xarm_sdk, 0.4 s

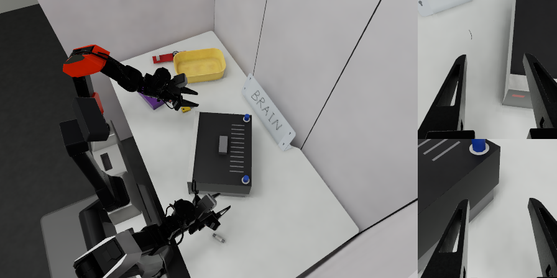R 291 -289 165, 93 20 -32, 20 -98 -3, 47. L 387 126 187, 84 -32 -45, -37 -93 -3, 47. Camera 107 -571 1157, 23 45 -86, 90 -45 0
right.set_servo_cartesian([291.2, -289.1, 165.1, -175.1, -71.1, 7.1])
right.set_gripper_position(386)
left.set_servo_cartesian([386.8, 125.8, 187.5, -176.2, -63.5, -25.2])
left.set_gripper_position(390)

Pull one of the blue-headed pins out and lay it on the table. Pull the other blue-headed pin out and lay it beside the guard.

right.set_servo_cartesian([321.9, -277.2, 163.9, -177.1, -69.8, 10.0])
right.set_gripper_position(377)
left.set_servo_cartesian([424.5, 91.5, 181.3, -176.9, -62.4, -26.2])
left.set_gripper_position(380)
